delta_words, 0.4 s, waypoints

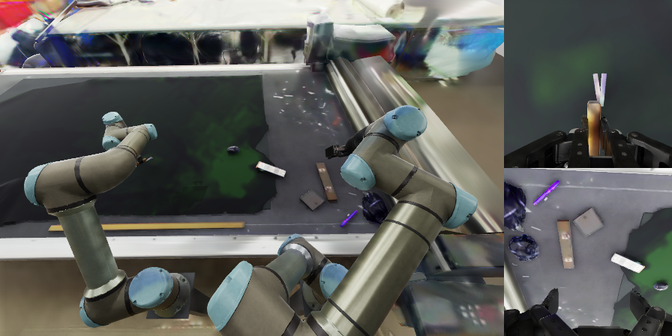R 313 551 486, -3 88 48, -100 -1 -3, 88. L -676 903 775, 0 100 0, 69 0 -73, 16. Camera 974, -1 78 62, 100 2 0

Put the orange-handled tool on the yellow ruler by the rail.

L left 15 up 18 near 135 cw 13 close 16
